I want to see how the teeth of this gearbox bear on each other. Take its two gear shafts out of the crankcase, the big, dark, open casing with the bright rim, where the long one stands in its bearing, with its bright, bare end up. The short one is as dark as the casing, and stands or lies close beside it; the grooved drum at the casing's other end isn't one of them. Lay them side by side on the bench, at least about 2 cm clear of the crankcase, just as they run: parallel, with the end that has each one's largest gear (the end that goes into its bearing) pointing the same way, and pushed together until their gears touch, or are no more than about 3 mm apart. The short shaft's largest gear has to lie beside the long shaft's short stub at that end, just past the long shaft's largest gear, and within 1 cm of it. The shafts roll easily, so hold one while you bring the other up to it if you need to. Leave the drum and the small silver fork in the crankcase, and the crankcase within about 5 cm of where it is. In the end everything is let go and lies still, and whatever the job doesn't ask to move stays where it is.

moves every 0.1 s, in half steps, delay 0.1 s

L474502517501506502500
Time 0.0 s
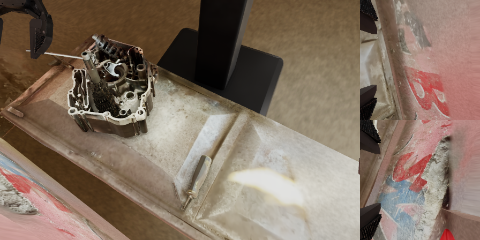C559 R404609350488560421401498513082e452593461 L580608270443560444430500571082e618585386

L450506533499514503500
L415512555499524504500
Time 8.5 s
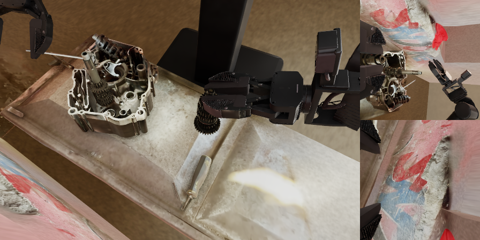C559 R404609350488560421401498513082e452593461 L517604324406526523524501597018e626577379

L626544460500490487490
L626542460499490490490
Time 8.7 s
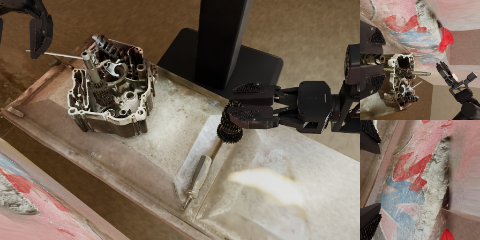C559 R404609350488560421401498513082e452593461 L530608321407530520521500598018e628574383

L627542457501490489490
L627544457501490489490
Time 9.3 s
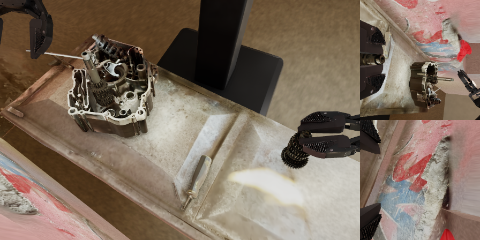C559 R404609350488560421401498513082e452593461 L568621310409539513514500599018e630572383

L565544473499494484490
L525546488497498476490
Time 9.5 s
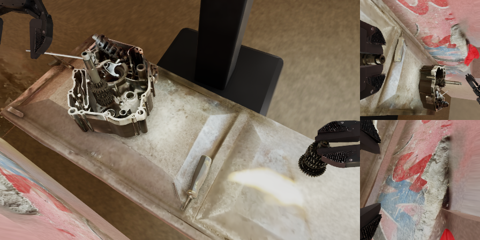C559 R404609350488560421401498513082e452593461 L574625307411544510511501599018e631571382

L499548496499498469490
L474540504499500465490e524464503
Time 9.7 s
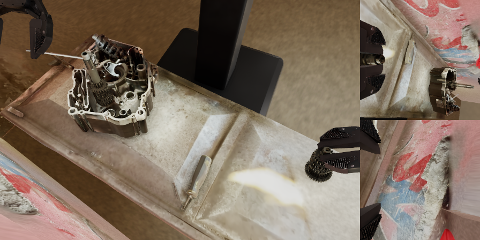C559 R404609350488560421401498513082e452593461 L574630306416553508510501599018e632570382

L464536507497502459490
L459534511497504457490
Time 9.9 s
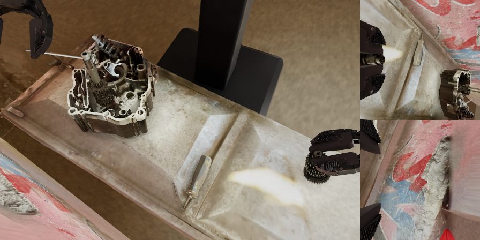C559 R404609350488560421401498513082e452593461 L570634307425565507510500599018e634566382

L459534509497502457490
L461538508497502457490
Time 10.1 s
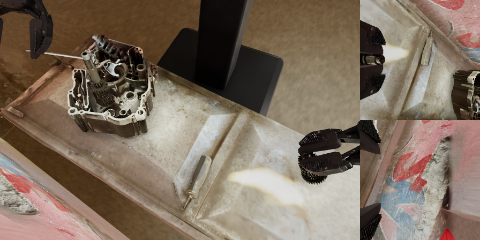C559 R404609350488560421401498513082e452593461 L566637307435576506510500600018e636563379

L463540510497502457490
L466542507497502457490
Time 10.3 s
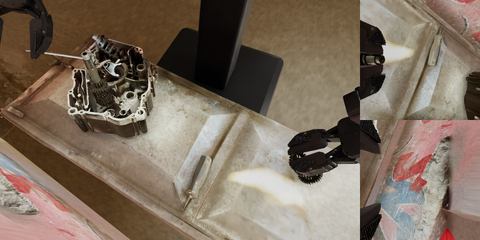C559 R404609350488560421401498513082e452593461 L561641308448585505510500599018e637561374

L467546508495502459490
L469548508497502463490
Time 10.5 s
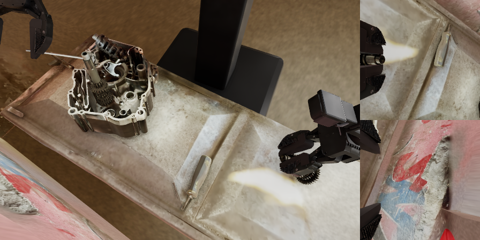C559 R404609350488560421401498513082e452593461 L557645308460592503510501599018e636560365

L471548507497502465490
L478548505498500467490
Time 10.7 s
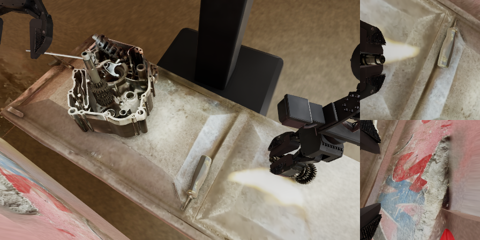C559 R404609350488560421401498513082e452593461 L554650309471596503511500599018e632563356

L482548502496500468490
L487544500497500471490
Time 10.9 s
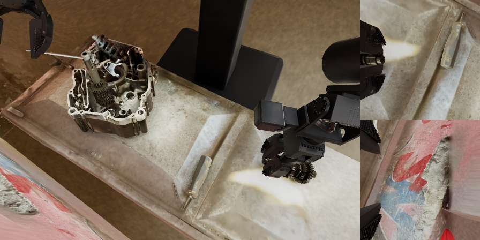C559 R404609350488560421401498513082e452593461 L551654309482598501511501599018e626568350

L492538501498500475490
L499534498497500478490
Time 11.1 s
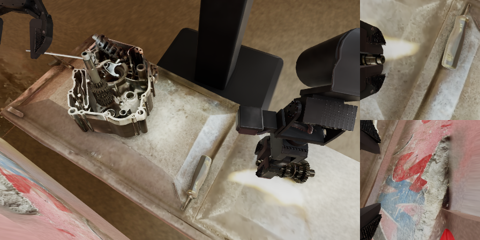C559 R404609350488560421401498513082e452593461 L549658310490599501511500599018e620572345

L503532497498500480490
L507524496497498484490
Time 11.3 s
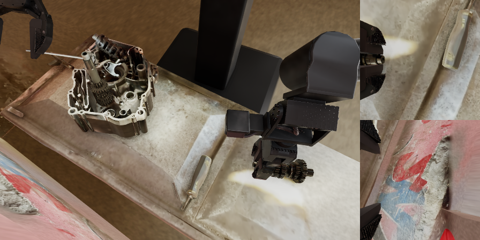C559 R404609350488560421401498513082e452593461 L548661310496600501512500599018e615574342

L509518495498498486490
L511512496499498492540
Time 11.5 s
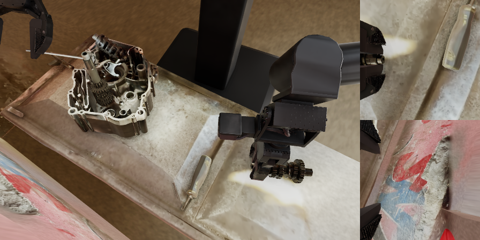C559 R404609350488560421401498513082e452593461 L548662310500600500512500599018e613576340

L513506494499498496540e497506505
L515504493499496496538
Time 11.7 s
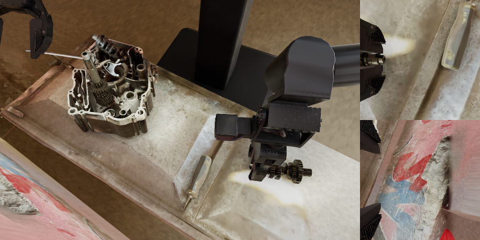C559 R404609350488560421401498513082e452593461 L547662310500600500513500599040e612576340

L516506497499496496520
L518506496499496496508
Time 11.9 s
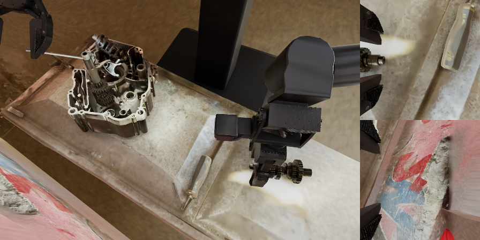C559 R404609350488560421401498513082e452593461 L547663310500600501513499599058e612577341

L518506496499496496500
L513504496
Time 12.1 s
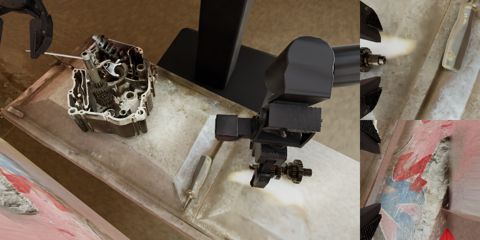C559 R404609350488560421401498513082e452593461 L548663310501600500512500599059e612577341

L508502498
L506500498
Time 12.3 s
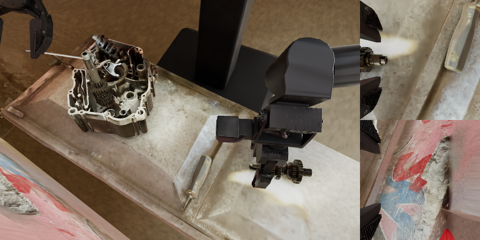C559 R404609350488560421401498513082e452593461 L549663310501600500511500599059e612577341

hold
hold
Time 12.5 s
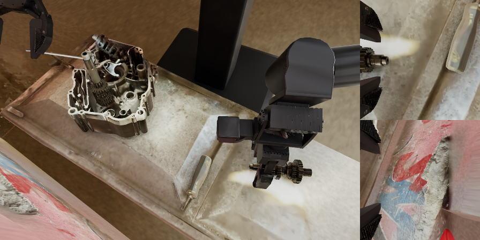C559 R404609350488560421401498513082e452593461 L549663310501600500511500599059e612577341

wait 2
L500478500
L500456500
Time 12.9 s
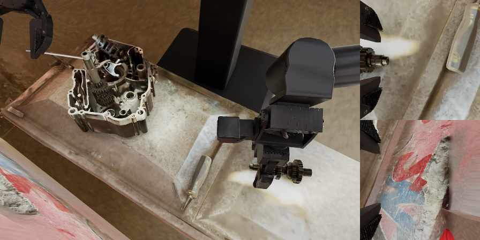C559 R404609350488560421401498513082e452593461 L550662310502600501510499599059e613576340

L480428498499502509500
L465410503501502516500
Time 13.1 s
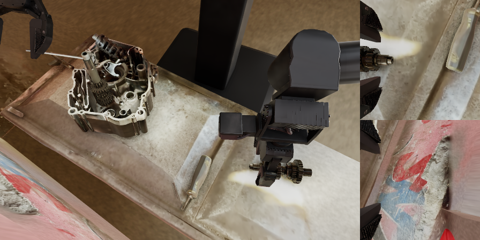C559 R404609350488560421401498513082e452593461 L549655310500600500511500599059e614573339

L437402505503500530500
L418404505503500541500
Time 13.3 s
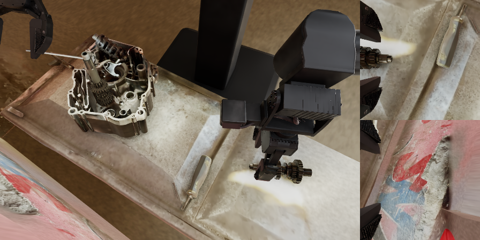C559 R404609350488560421401498513082e452593461 L543645311490599502511499599059e616572339

L407420523504500545500e503536549
L401434538503500543500e488554556
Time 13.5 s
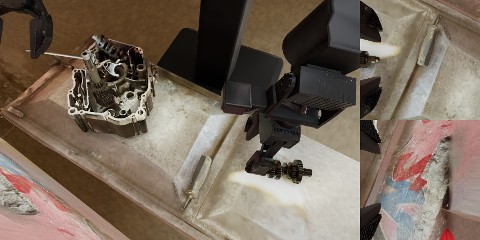C559 R404609350488560421401498513082e452593461 L533636312474597502511501599059e616575343

L392452562505500542506
L386462572506500544506
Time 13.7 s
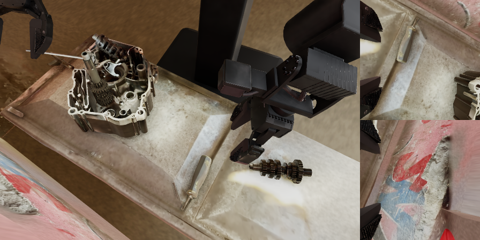C559 R404609350488560421401498513082e452593461 L522631317460591503511501599061e614581350

L386472583507500542509
L388476584508500539506
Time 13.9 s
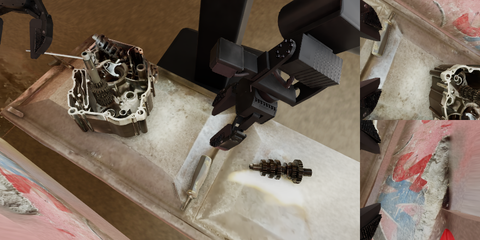C559 R404609350488560421401498513082e452593461 L511628325446584505511501599065e610587358

L388476584506502540508
L389478581506500540506
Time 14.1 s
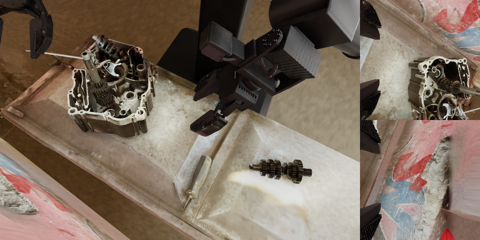C559 R404609350488560421401498513082e452593461 L499625333435575506511501599070e606592367

L390478583508500539508
L389478588508502539506
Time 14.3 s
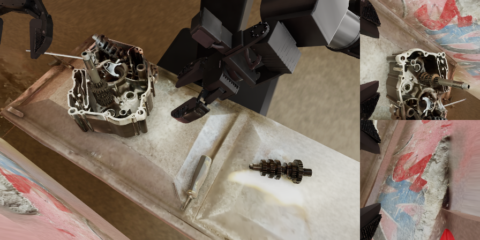C559 R404609350488560421401498513082e452593461 L487622340424565507510502599074e602596377

L400482582507502536507
L409484575508502531505
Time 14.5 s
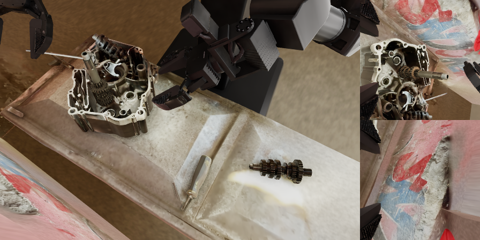C559 R404609350488560421401498513082e452593461 L477620348416554508511502599078e598597385

L430488558507500523500
L448490546505500517500
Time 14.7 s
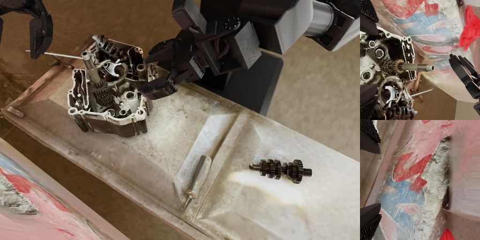C559 R404609350488560421401498513082e452593461 L469619353412546509510501599081e596597391

L472496526503502510500
L489500512
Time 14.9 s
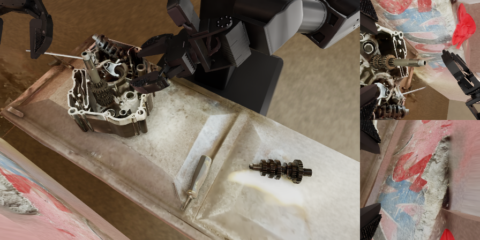C559 R404609350488560421401498513082e452593461 L466618356410543510511500599081e595598393

L497498503
L498496501
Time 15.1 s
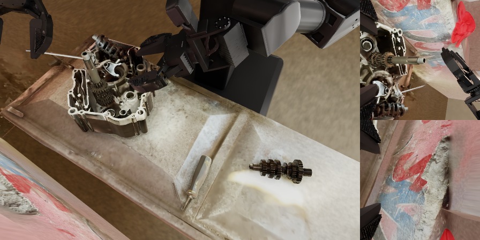C559 R404609350488560421401498513082e452593461 L466619356410543510511500599081e595598393

L498496501
L498496501
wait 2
L478502503501500508492
L459506505501500516492
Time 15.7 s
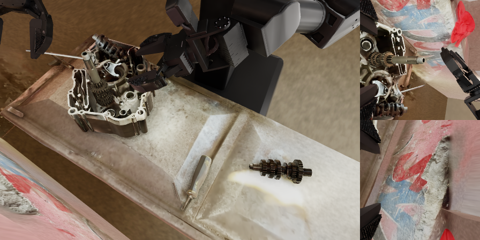C559 R404609350488560421401498513082e452593461 L464617357409540510512500599080e594598393

L440520509503498524475
L423524510505498530478e472512484
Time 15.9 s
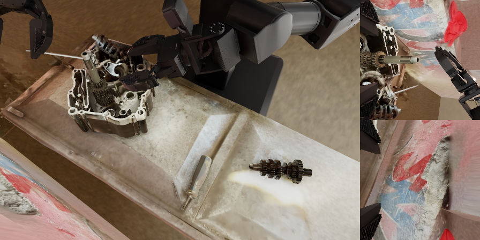C559 R404609350488560421401498513082e452593461 L457618357405531510511501599071e591599394

L426526511505500523475e468516466
L436522510501502516485
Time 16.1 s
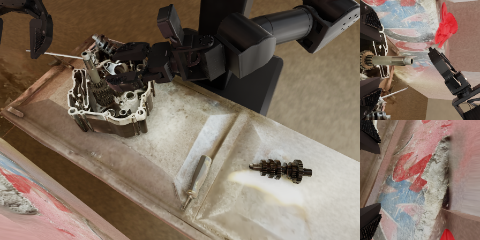C559 R404609350488560421401498513082e452593461 L450621358403522510510500599054e588600392

L446512509501502510492
L459510509
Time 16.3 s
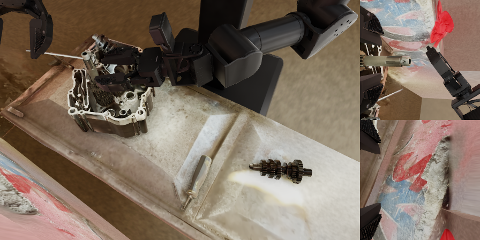C559 R404609350488560421401498513082e452593461 L444622359402518511511500599047e584601390

L470506505e491506459
L478506505e502504453
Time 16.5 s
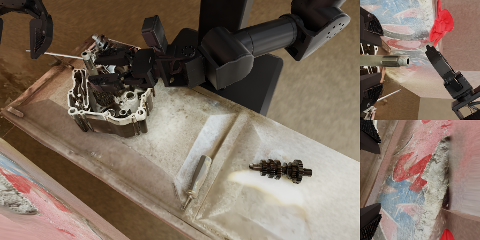C559 R404609350488560421401498513082e452593461 L441622359402516510510499599047e582602387

L491508505497502499460
L497504505500502500460
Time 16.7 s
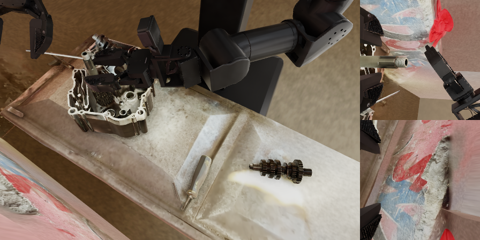C559 R404609350488560421401498513082e452593461 L439622359402517511511500599037e582602384

L501504504500500500463
L503506501499500498481
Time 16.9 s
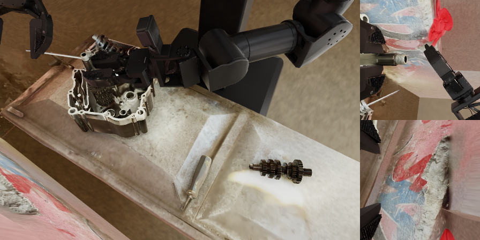C559 R404609350488560421401498513082e452593461 L439622359402516511511500599020e582602384

L501506502499500498481
L501506502499500498481
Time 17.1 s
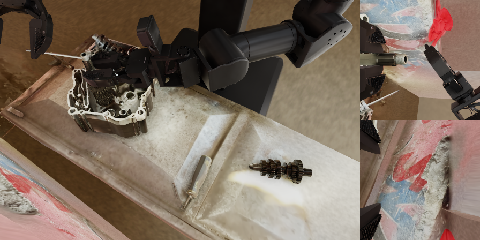C559 R404609350488560421401498513082e452593461 L439622359402517511511500599020e582602384

L503504501
L503504501
L502504499
L500504500
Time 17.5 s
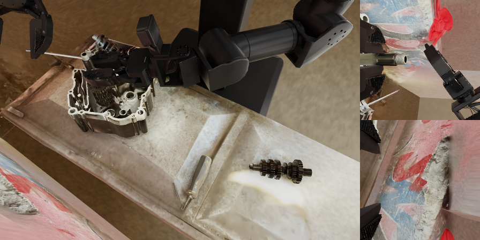C559 R404609350488560421401498513082e452593461 L439622360402517511511500599020e582602384

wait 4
L500494500
L500486500
L500470500
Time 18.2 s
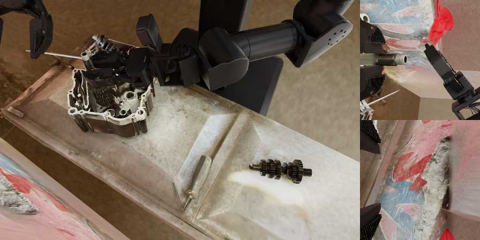C559 R404609350488560421401498513082e452593461 L440622360402518511511500599020e582602384

L500452500e512498473
L496428499e511500467
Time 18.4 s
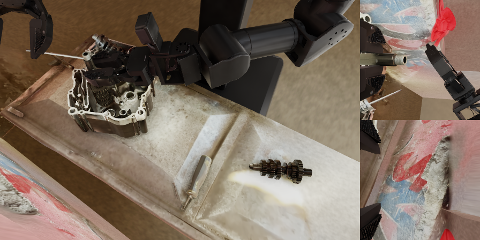C559 R404609350488560421401498513082e452593461 L441622359403521510510499600020e583602382

L492406501499502509490
L490384501499502509490
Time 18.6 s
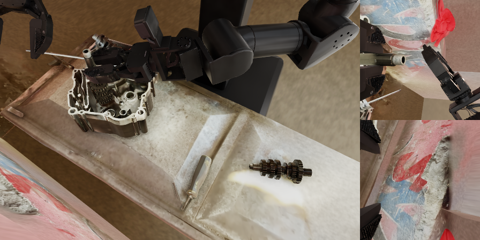C559 R404609350488560421401498513082e452593461 L441616359403521510510499599020e584602380

L492374502499502509490
L500380500499502511490
